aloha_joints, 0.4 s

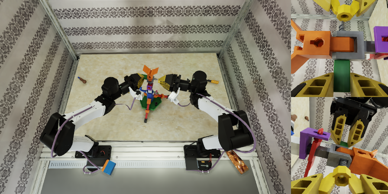R joints 13 79 39 40 -62 -103, 305 -84 277, 25 97 0, -20 5 98, 43. L joints -30 77 40 35 21 89, 324 28 280, 59 -80 -4, -5 1 -100, 19. Camera -173 -11 966, 49 2 -87, 0 -100 -2
[-0.528, 1.346, 0.706, 0.604, 0.360, 1.546, 0.20, 0.231, 1.377, 0.680, 0.694, -1.076, -1.792, 0.47]

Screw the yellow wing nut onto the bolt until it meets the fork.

[-0.528, 1.346, 0.706, 0.604, 0.360, 1.547, 0.00, 0.232, 1.374, 0.684, 0.697, -1.065, -1.783, 0.00]
